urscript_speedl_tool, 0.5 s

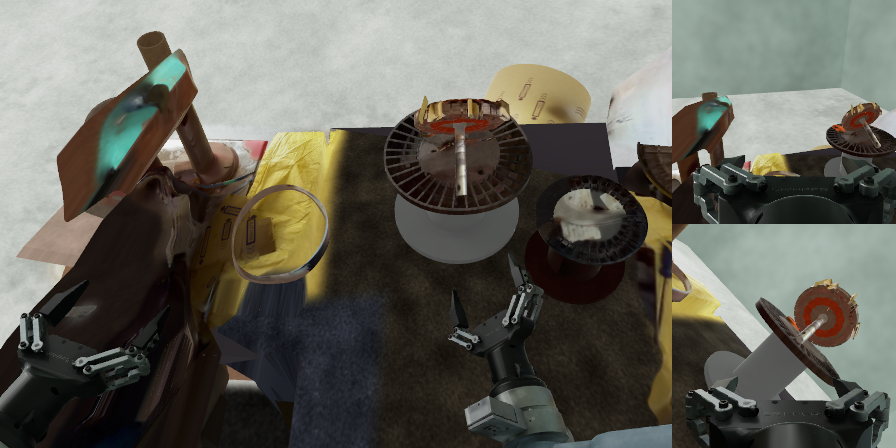R 96 778 408, -12 10 99, 71 -69 16, 103. L -303 552 292, 34 29 89, 93 0 -36, 104. Camera 925, -12 83 54, 99 14 0

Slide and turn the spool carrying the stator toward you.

speedl(in_tool([0.080, -0.058, 0.069, -0.05, 0.03, -0.49]), a=5) # right
rq_move(1) # right
speedl(in_tool([0.000, 0.000, 0.000, 0.00, 0.00, 0.00]), a=5) # left
rq_move(0) # left
